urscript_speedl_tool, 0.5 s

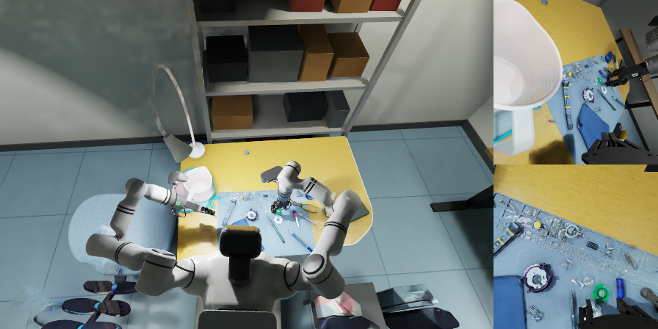R 179 1147 485, 0 100 0, 89 0 46, 45. L -114 1055 425, 76 65 -2, 59 -71 -37, 4. Camera 1195, 2 85 53, 100 -3 0

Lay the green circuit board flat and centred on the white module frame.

speedl(in_tool([-0.003, 0.007, 0.001, 0.01, 0.01, -0.04]), a=5) # right
rq_move(69) # right
speedl(in_tool([0.000, 0.000, 0.000, 0.00, 0.00, 0.00]), a=5) # left
rq_move(243) # left
